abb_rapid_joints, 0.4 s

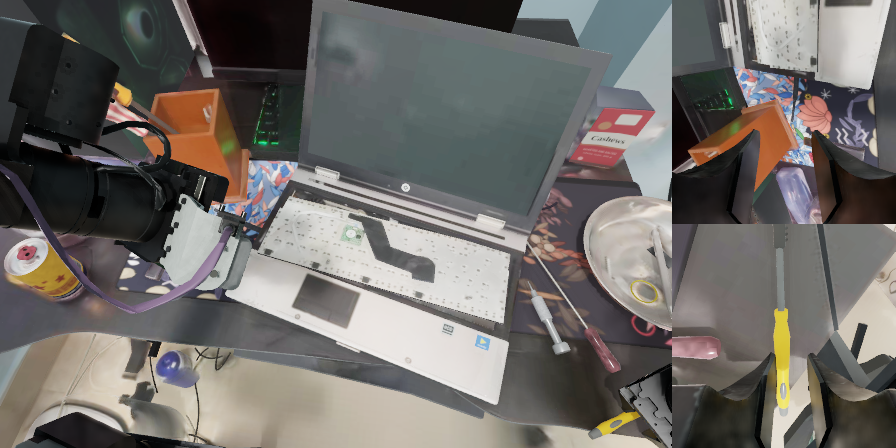R joints -7 57 26 -48 19 50, 134 -328 17, 13 -35 -93, -86 -50 7, 25. L joints -13 66 64 -61 21 93, 261 192 195, 35 -45 -82, -84 24 -49, 43. Camera 62 4 547, 49 11 -86, 12 -99 -6
T_ROB_R: MoveAbsJ [-7.3,57.1,25.7,-48.2,19.1,49.9], vmax, fine, tool0;
T_ROB_R: g_MoveTo 24.6;
T_ROB_L: MoveAbsJ [-12.7,65.6,64.1,-60.6,21.2,93.4], vmax, fine, tool0;
T_ROB_L: g_MoveTo 42.8;

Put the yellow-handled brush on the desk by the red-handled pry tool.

T_ROB_R: MoveAbsJ [-7.5,52.8,36.5,-59.9,19.7,51.6], vmax, fine, tool0;
T_ROB_R: g_MoveTo 34.7;
T_ROB_L: g_MoveTo 43.3;
